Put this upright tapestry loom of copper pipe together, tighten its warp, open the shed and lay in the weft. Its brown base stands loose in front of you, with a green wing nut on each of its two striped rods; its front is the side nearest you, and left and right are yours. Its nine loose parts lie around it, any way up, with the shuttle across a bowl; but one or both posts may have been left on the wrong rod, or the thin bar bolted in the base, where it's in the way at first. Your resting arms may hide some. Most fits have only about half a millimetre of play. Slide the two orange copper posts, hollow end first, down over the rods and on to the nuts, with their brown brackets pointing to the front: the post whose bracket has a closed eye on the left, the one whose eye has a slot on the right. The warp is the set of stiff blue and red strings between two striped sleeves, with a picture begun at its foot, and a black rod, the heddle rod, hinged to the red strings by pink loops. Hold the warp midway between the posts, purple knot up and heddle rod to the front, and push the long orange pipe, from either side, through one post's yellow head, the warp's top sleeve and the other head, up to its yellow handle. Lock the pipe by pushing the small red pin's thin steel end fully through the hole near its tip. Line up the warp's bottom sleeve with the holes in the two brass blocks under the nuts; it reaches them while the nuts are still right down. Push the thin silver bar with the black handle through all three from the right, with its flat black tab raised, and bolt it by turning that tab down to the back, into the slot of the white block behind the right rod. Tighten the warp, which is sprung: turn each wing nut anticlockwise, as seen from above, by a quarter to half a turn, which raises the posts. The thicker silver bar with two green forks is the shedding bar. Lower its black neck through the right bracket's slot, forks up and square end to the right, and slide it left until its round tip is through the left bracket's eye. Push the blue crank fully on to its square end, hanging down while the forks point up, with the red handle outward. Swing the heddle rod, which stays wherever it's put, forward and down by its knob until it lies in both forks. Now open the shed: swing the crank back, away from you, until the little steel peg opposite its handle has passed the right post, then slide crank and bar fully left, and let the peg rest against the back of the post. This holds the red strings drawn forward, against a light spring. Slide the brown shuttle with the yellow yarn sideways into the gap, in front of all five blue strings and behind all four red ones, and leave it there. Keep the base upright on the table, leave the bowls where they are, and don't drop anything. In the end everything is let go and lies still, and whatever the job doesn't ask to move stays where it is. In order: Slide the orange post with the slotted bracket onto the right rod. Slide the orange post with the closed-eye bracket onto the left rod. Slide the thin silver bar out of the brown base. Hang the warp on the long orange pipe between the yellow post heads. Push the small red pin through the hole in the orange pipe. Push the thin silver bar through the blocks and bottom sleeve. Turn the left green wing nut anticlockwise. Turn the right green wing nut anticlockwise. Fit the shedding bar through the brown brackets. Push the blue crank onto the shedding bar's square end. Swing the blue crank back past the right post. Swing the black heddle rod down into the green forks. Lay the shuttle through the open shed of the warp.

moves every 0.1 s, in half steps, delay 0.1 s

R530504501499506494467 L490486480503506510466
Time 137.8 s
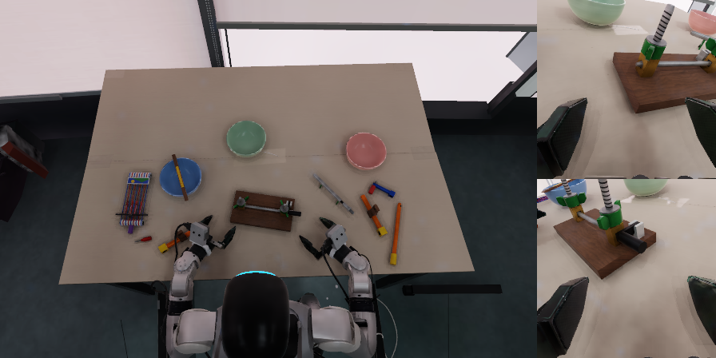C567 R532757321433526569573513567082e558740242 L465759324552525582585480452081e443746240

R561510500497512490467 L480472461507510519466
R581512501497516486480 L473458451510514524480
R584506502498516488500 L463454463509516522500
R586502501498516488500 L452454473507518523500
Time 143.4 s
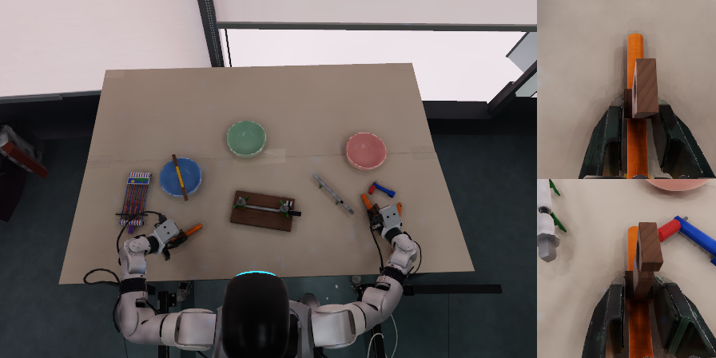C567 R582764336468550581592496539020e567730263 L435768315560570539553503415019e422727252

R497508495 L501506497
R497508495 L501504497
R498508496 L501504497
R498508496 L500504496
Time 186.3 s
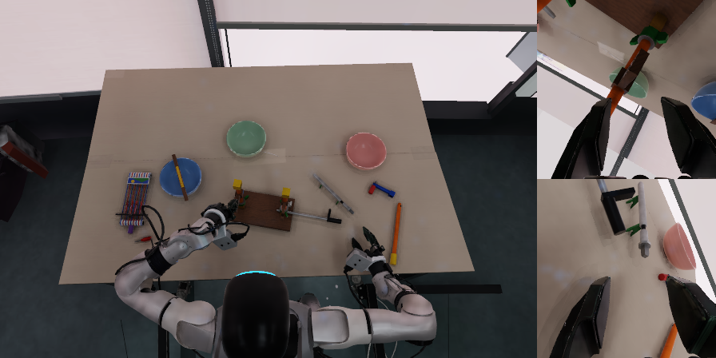C567 R565755313473535590547423544045e579703253 L473731329529569566412547490040e422710272

R535502477490534528500 L466504504491474462500
R535504475489534526500 L462506504493474461500
R534506474487534527500 L457508504493474461500
R534508474488532529500 L454506506494472463500
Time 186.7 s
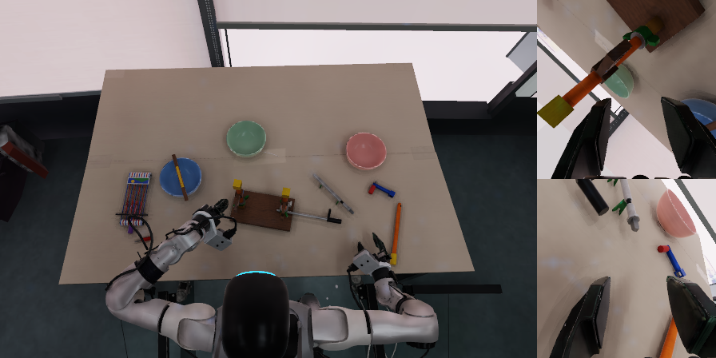C567 R571755310485537592567435537045e579702251 L467733329534566567428564473040e418709264

R533508472489532531500 L453504504494472463500
R534508469491532530500 L450506503492470463500
R533510467490534528500 L449506502494470463500
R534508466490534528500 L449506502495470464500
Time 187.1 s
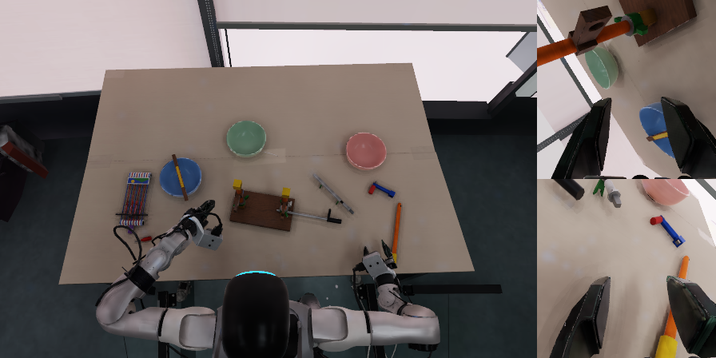C567 R576756307495540592581449527045e579701250 L460736328537563568446574460040e417706257

R534508466490534528500 L449504502495470464500
R536504466490534528500 L450500503497470463500
R537502463487532527500 L449502502497470463500
R536498461487532527500 L451500501500472464500
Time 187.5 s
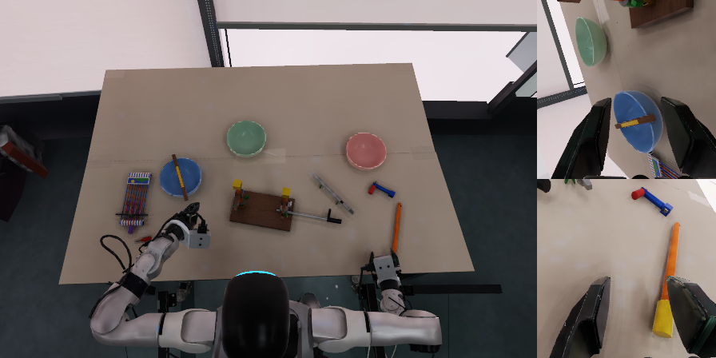C567 R583757302507545589594467510045e579699249 L449740327536559572476580446040e416703251

R536498461487534527500 L450502499498472465500
R532502461486534530500 L451506496496472466500
R529506460486534530500 L449510493494472467500
R524512459484532531500 L450516490494472467500
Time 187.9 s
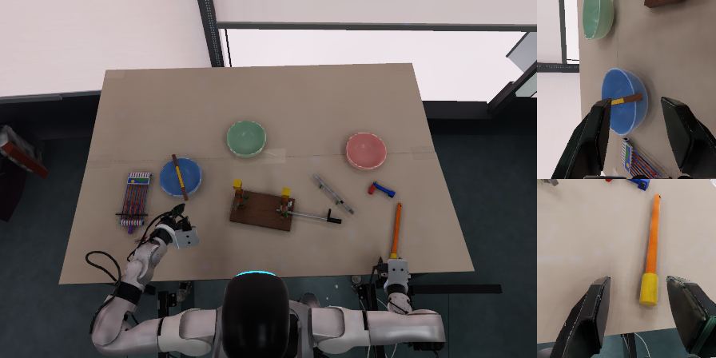C567 R589756297514553584598484493045e578694250 L440741327534553578504582442040e416708246

R520514456483532529500 L449518488492470466500
R514512466487522518500 L449518488492470466500
R510510475490512507500 L449518488492470466500
R505508484492504502500 L448520486492472466500
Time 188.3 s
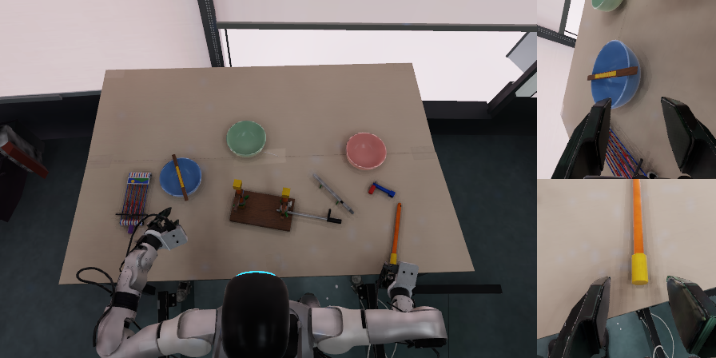C567 R592757292518560578598498478045e578691251 L431744325530549582532576443040e417713241

R505506484493500499500 L449520484492472466500
R504506487493500499500 L449520484493470465500
R503504489 L449520484493470465500
R503504494 L449522484492470466500
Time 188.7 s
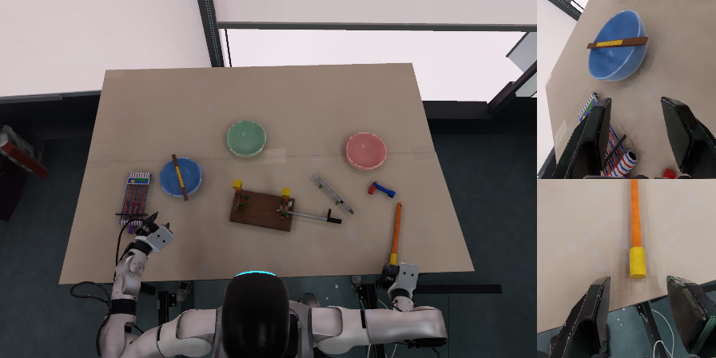C567 R593758291518562576597498478045e578690251 L422747323525546585556565448040e418717238

R503502496 L448522482491470464500
L448522482492470466500
L448522482493470465500
L448522482492470466500
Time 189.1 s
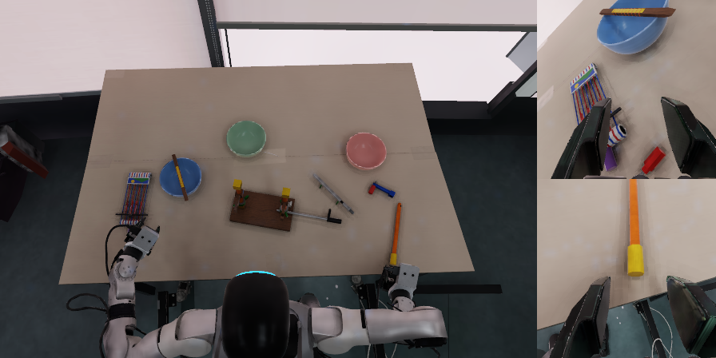C567 R593758291519562576597498478045e578690251 L413751321519545587577549459040e420720237

L448522482492468466500
L447524480492468466500
L449526479493468465500
L467518483494480476500
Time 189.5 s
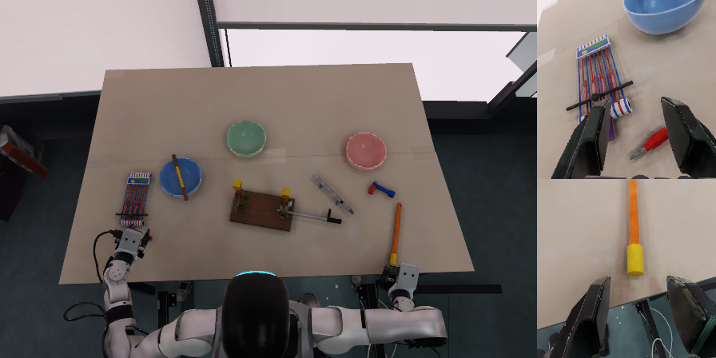C567 R593758291519562576597498478045e578690251 L404755318511545589592530474040e421723237

L469516484493482479500
L472516485494482480500
L470518486494482480500
L480514488495488487500
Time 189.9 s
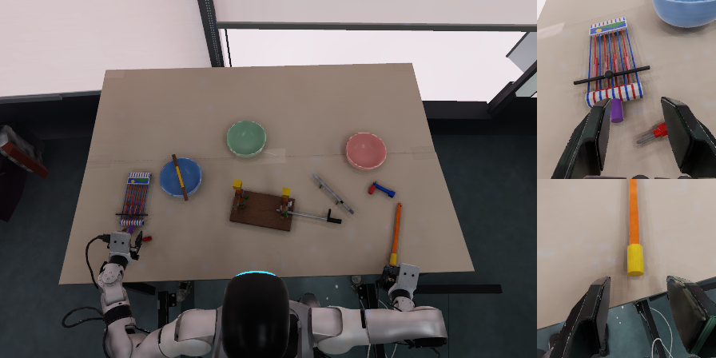C567 R593758291519562576597498478045e578690251 L398757316506545589597517485040e421724238

L483512489495490489500
L486514489495490489500
L486514489496490488500
L486514489496490488500
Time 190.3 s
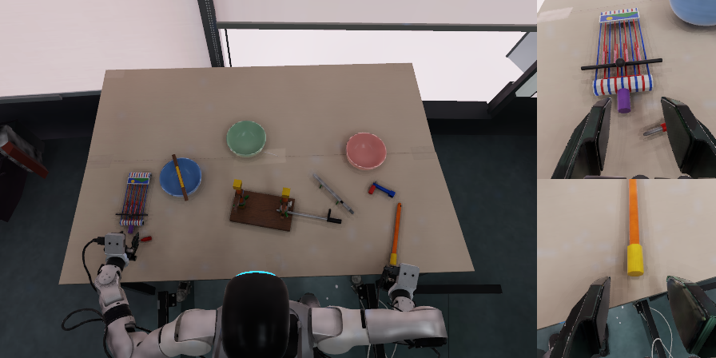C567 R593758291519562576597498478045e578690251 L395759315503546589599510491040e421725238

L486514489496490488500
L486512489495490489500
L490510489496494493500
L495506491
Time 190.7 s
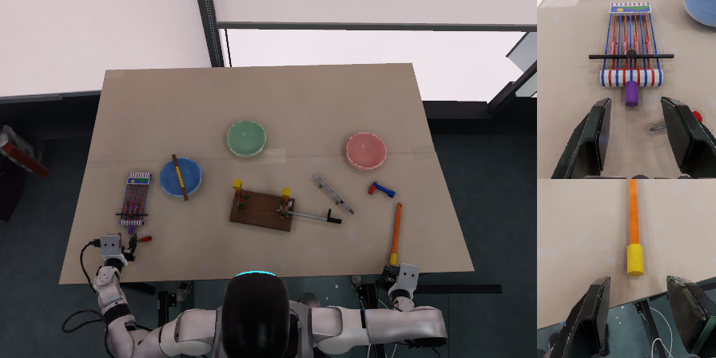C567 R593758291519562576597498478045e578690251 L393761314501547588600503497040e421726239

L497502495
hold
hold
hold
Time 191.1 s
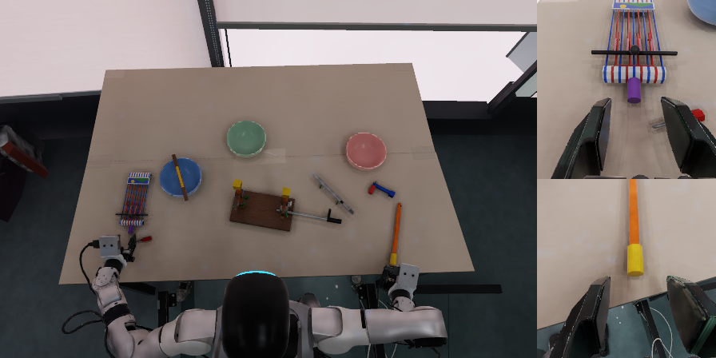C567 R593758291519562576597498478045e578690251 L392762314501548588600502498040e421726239

hold
hold
hold
hold
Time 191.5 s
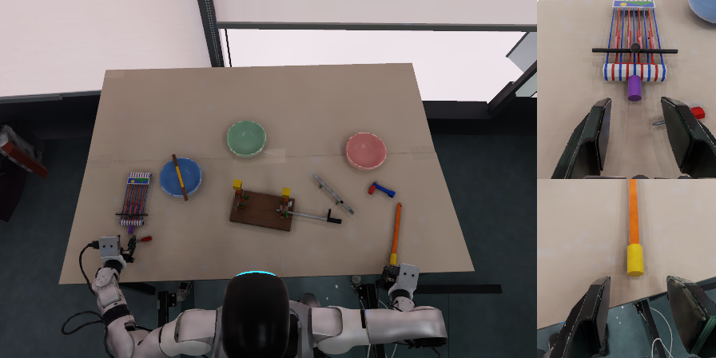C567 R593758291519562576597498478045e578691251 L392762313501548588600502498040e421726239

R503512510502500499486 L502510512498502501486
R505520518503502501486 L502518521498502501486
R504520521503500501492 L500524518496500502492
R501516520 L497528508495500503500
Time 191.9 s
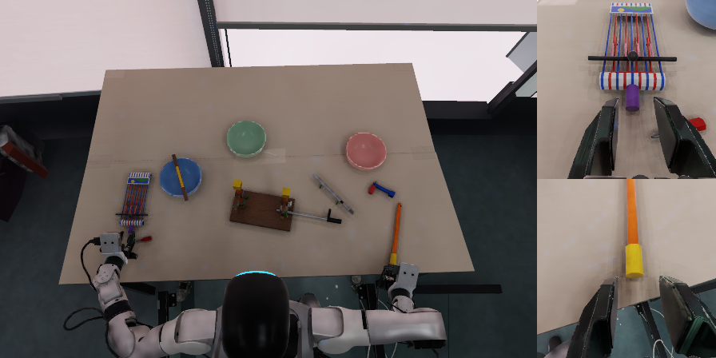C567 R594760292519562576597498477031e578693250 L393762317502547588600501497027e421726242

R501516520 L500526509
R500514518 L500524509
R498510514 L501520506
R498508514 L501518506
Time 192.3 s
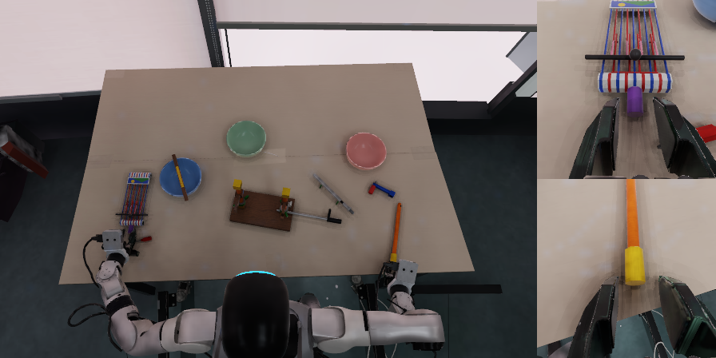C567 R595763294519562576597498476031e579695250 L392765319501547588600502497027e422728245

R498508517 L502518508
R498510519 L503520510
R499508516 L501518506
R497502513502498499477 L503514501496502500478
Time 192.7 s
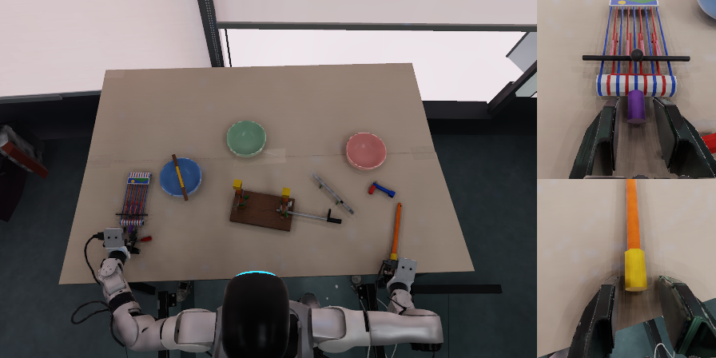C567 R595765296519562576597499476031e579697250 L392766321501547588600502498027e422729247

R497500508502498499477 L502510499496502502478
R496500505500498500489 L504508500498502501490
R496500505500498500492 L504508500498500501493
R496500505501498502492 L504508500498500501493
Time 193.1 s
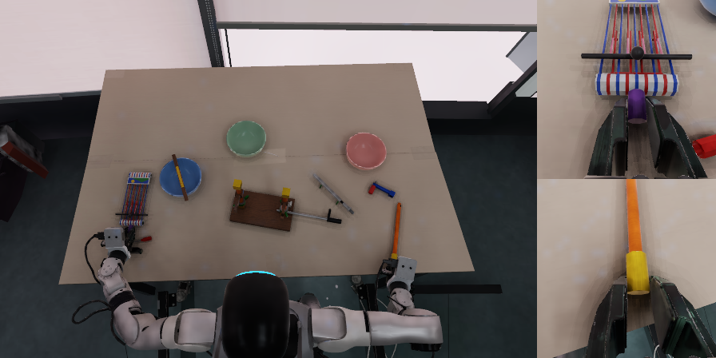C567 R595765296520562576597498476017e579698250 L392767321501548588600502497013e422729248

R496500505501498502492 L504508500497500499493
R496500505 L504508498
L503508496
L501508497
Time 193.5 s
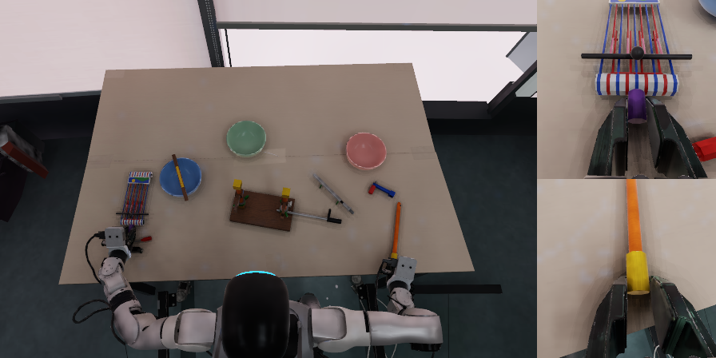C567 R595765297519562576597498477017e579698250 L392767321501547588600503497013e423729248

L501506497
L500506496
L500506496
L500506496
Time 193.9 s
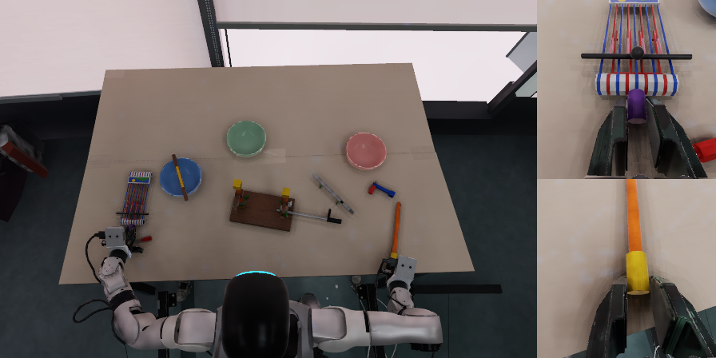C567 R595765297519562576597498477017e579698250 L393767321501547588600503497013e422729248

L500506496
L501476497
L502446499
L518424509512506501490
L533404526528512501490
L538400534538514503490
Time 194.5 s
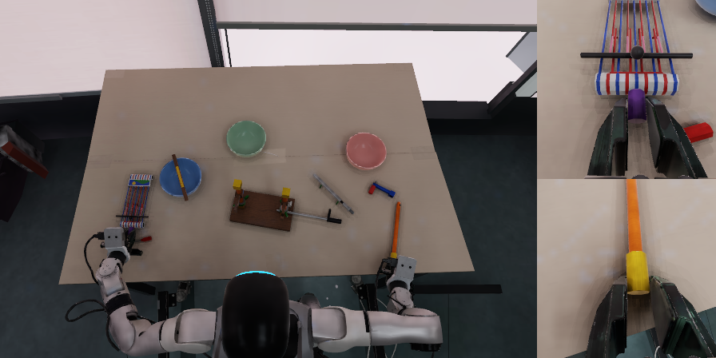C567 R595765297519562576597498477017e579698250 L395763319503551586600502495013e421726244

L546406537537516506490
L555410537538518508490
L559414535536520509490
L559416532533520508490
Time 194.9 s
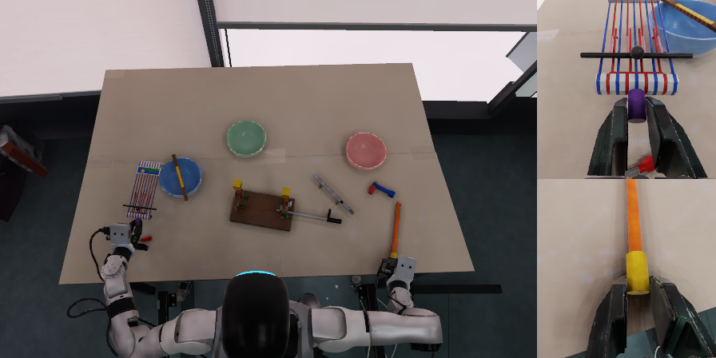C567 R595765297519562576597498477017e579698250 L403753323511538592599505486013e421726241

L563416531533522508490
L567418530533522508490
L569420530531522509490
L571422529531522511490
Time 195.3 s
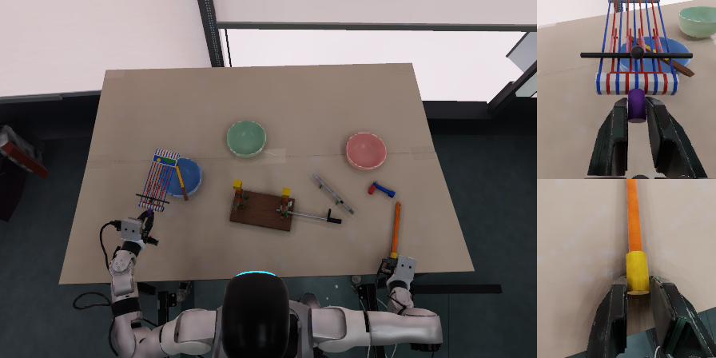C567 R595765297519562576597498477017e579698250 L414744327522526594596511475013e422727241

L572428526529524512490
L573426523529524512490
Re501502488 L573428523527524513490
Re500502487 L574428521527524513490
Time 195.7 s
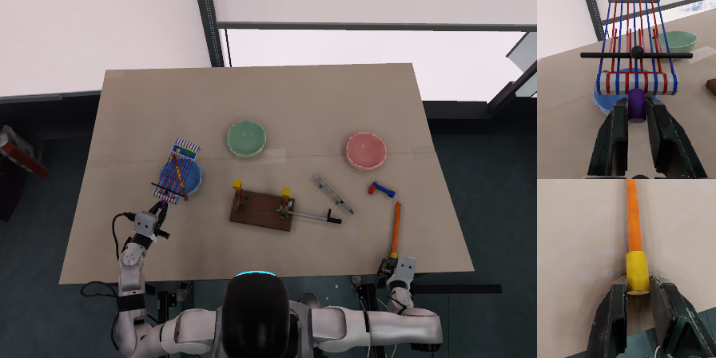C567 R595765297519562576597499477017e579698249 L427736332533517593591519464013e422728243

R502498504 L575426520527524513490
R500498504 L575428515525524514490
L575428515526522516490
R503498496 L574432513526522516490
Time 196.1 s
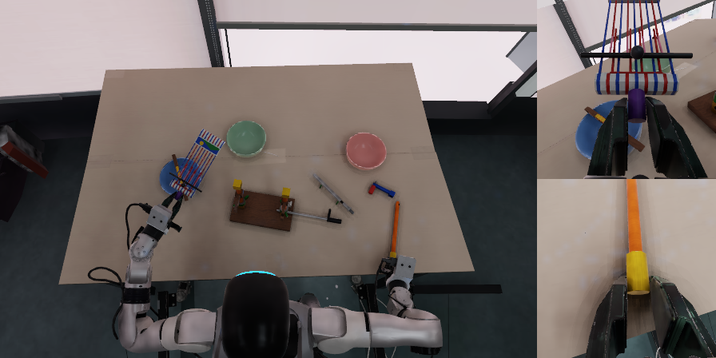C567 R595765298518562576597499477017e579698248 L440726335545509589584529454013e422727247

L573432512526524516490
L569436507523522515490
L570438505524524517490
L571438502525524518490
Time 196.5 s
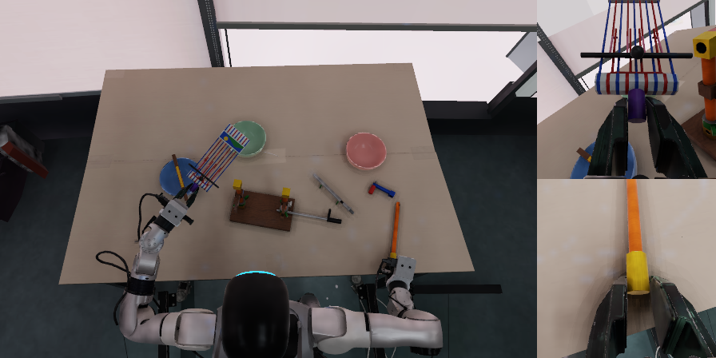C567 R595765297518562576597499477017e579698248 L452718337556504583574542448013e421726253

L558444499522522516490
L560444494523524519490
L562440490527526522490
L563446488529530526490
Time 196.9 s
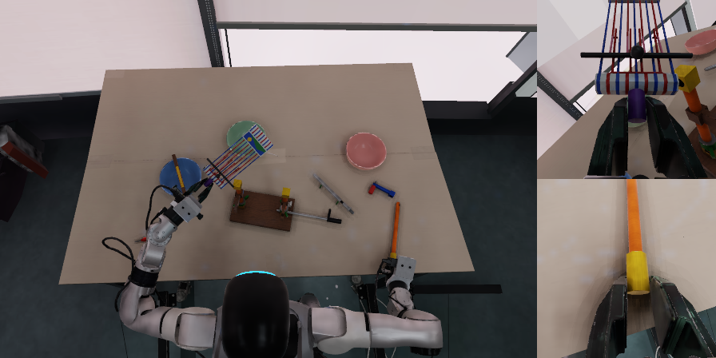C567 R595765297518562576597499477017e579698248 L463711338566503575562555443013e421724260

L560456485528530528490
Re501504488 L553470486527528531490
Re501504488 L550478488525528532490
R501498506 L545482486524528533490
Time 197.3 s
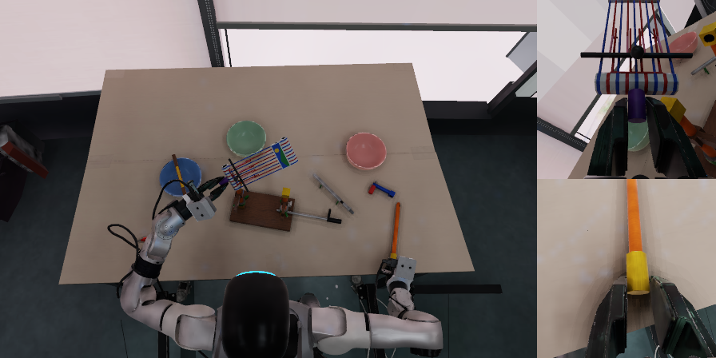C567 R595765296519563576597499477017e579698247 L474706336578507563540571442013e422721266

R498500505 L543484487524526533490
L541488483524526533490
R500502496 L539488484524526533490
L537488481522526534490
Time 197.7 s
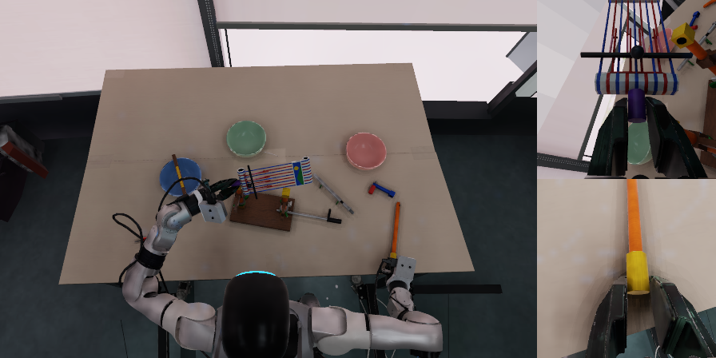C567 R595765297518562576597499477017e579698247 L481706334584518551515582445013e424718271

L536488482522526534490
L535490480522526534490
L532492479522524534490
R499478512503498496490 L532492479522524534490
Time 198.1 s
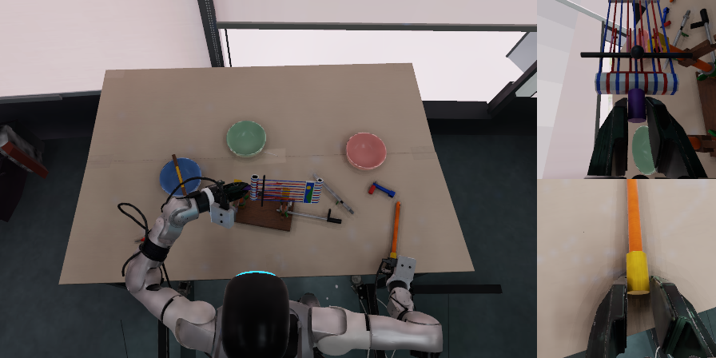C567 R595765297518562576597499477017e579698247 L488707331585533540488588453013e426715276

R495454525504496495490 L532492479524524533490
R486448534512484489490 L532492479524524533490
R483456536518474486490 L530494480523524535490
R479466533519464484490 L530492480523524535490
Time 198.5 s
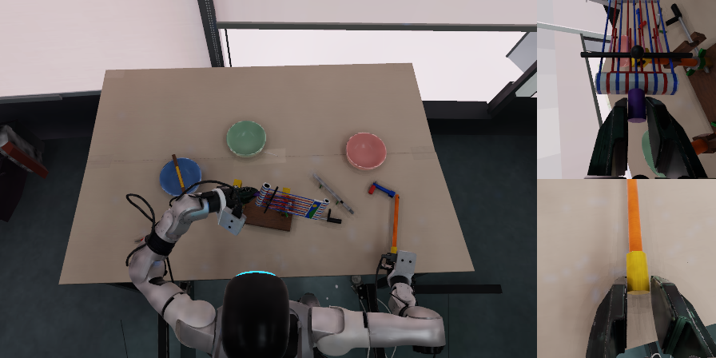C567 R593759301516559579598495483017e578694249 L493708327582547533464587466013e428711281

R480466535516460483490 L529494478522522534490
R480466535517458485490 L525496478520522535490
R480466535515458486490e501508493 L525494478521522536490
R482464534514458484490 L524492476521522536490
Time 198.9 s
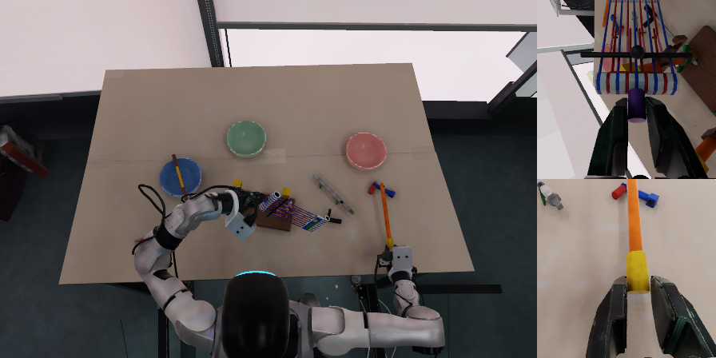C567 R589754306502550586599486506017e579695249 L498709323573562528441578480013e432707286

R481462537516458483490 L520496478521520536490
R481460537516458483490 L516498483519518537490
R481460532516458483490 L512498485519518537490
R480458531515458481490 L505498488520518539490
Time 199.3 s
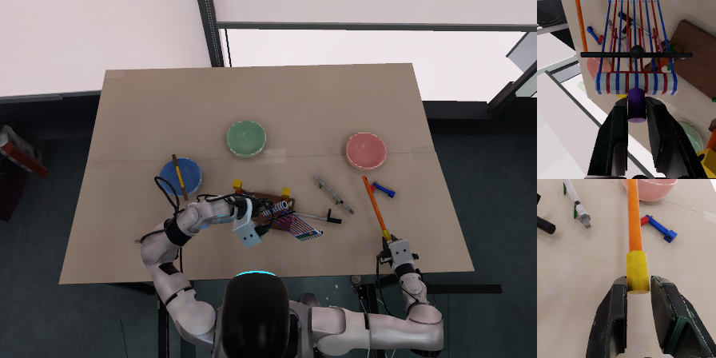C567 R585748312483544588592476529017e579696248 L502711319560575527423563496013e437702290

R479458529515460481490 L499500494520516539490e516448505
R480456526515460481490 L491498496520514539490e511444499
R479456524515460481490 L483502498517512538490
R479452524515460481490 L478502496513512538490
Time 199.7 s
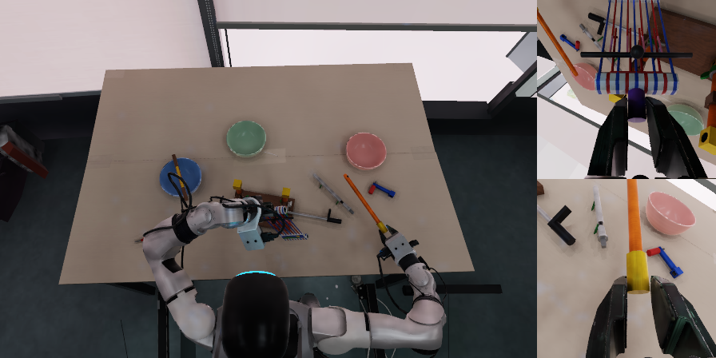C567 R580742316465540585579464550017e579698249 L501713318542585532409541508013e441694291

R478452523515460481490 L475496499516512539490
R477450521515462481490 L472492512518512540490e512454494
R477450521517462480490 L473492523520510539490e513452491
R473448518517462480490 L479496542520506535490
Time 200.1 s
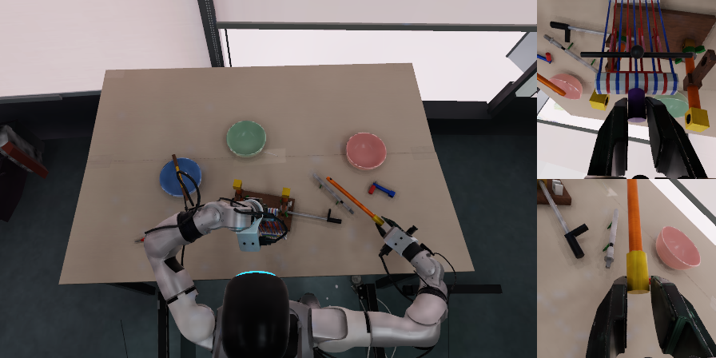C567 R575735319449539577559452564017e579699251 L496714319521590538403516516013e443689291

R475446517519464479490 L490500555519504528490
R473446514518464477490 L499498555518504518490
R472444515519464479490 L501492546513502507490
R480460510513478486490 L503488528507502501490e510472493
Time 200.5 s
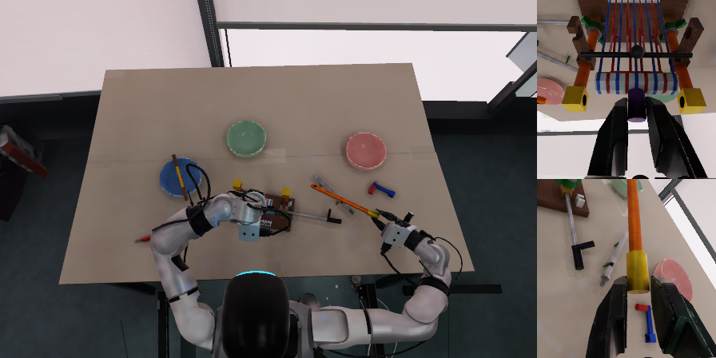C567 R569727321437540566536439571017e579701254 L494717327507589545402499519013e448686292

R484466508512482489490 L506488520e508468489
R481466507510482488490 L504490516
R477458512515480490490 L506496512
R482466509512484492490 L508490512
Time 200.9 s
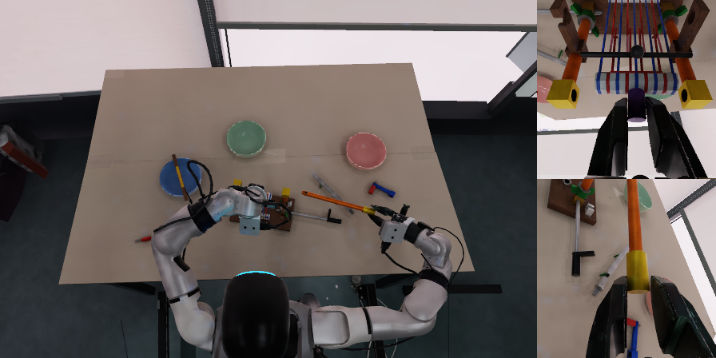C567 R565723321431542559521434572017e579701257 L494718331506589546402497518013e449683292

R484472508511490495490 L506488512
R484478508508496498490 L506488512e508480494
R482478509506498499490 L508488512e507478492
R482476509507498501490 L505490511
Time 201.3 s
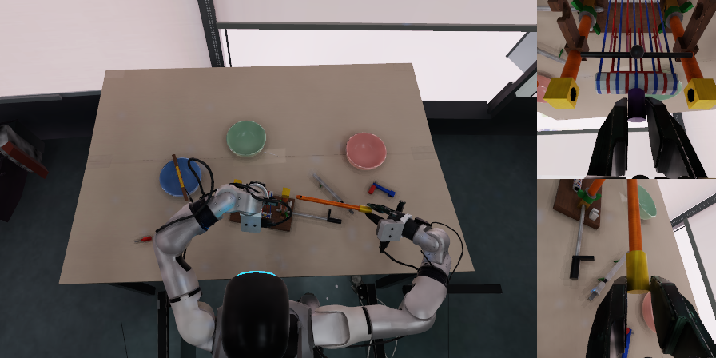C567 R563721321429544556514431571017e578701258 L495718333507589546402498519013e450683292

R482480509507498501490 L505490511
R487480509507498501490 L506490508
R493482508 L506490503
R497482508 L505490502
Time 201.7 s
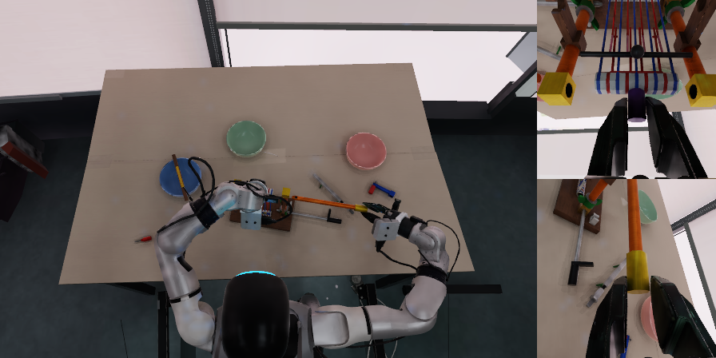C567 R560721322429544555512431571017e578699258 L495718334507589546402498518013e451682292

R497480508505500502490 L504490500
R497480508505500502490 L504490500
R497480508505500502490 L504490500
R498484505 L504490500
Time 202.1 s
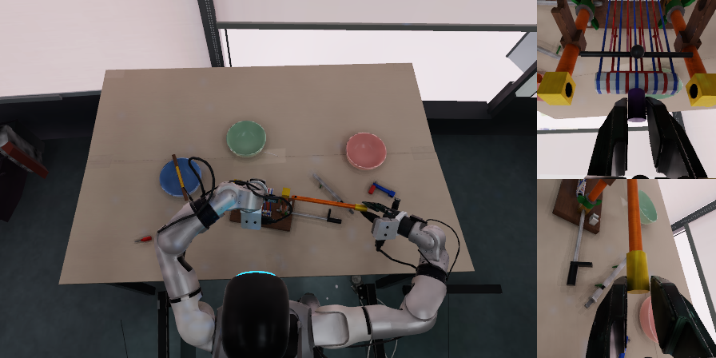C567 R560720322429544555511430571017e578699258 L495718334507588546402498518013e451682292

R498486505 L504490500
R499490503 L504490500
R501494502 L504490500
L504490500
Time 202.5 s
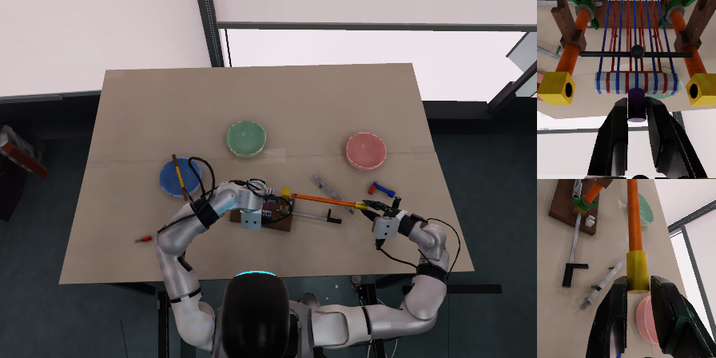C567 R560718323428543555512429570017e578699258 L495718334507588546402498518013e451682292

L504490500
L504490500
L504490500
R500500500500502500490 L505488502508502498490
R501500502499504498490 L506486503513502495490
